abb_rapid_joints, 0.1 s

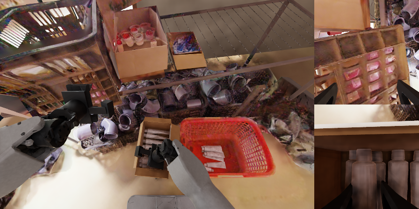R joints 8 -7 34 101 58 -38 74, 324 94 632, -3 43 -90, 99 -10 -8, 34. L joints -20 73 -2 -141 -21 47 29, 457 281 987, 82 -7 -56, -57 -4 -82, 78. Torso joints -346. Base. Head 0 58. Camera 163 60 1421, 52 0 -85, 0 -100 0
T_ROB_R: MoveAbsJ [8.5,-6.6,33.9,100.8,58.0,-37.6,74.2], vmax, fine, tool0;
T_ROB_R: g_MoveTo 34.2;
T_ROB_L: MoveAbsJ [-19.8,72.8,-1.7,-141.4,-20.8,46.7,28.8], vmax, fine, tool0;
T_ROB_L: g_MoveTo 77.8;
Set_torso [-345.7];
Set_base [0.0,0.0,0.0];
Set_head [0.0,58.4];

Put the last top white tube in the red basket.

T_ROB_R: MoveAbsJ [8.5,-6.6,33.9,100.8,57.7,-37.3,74.1], vmax, fine, tool0;
T_ROB_R: g_MoveTo 10.1;
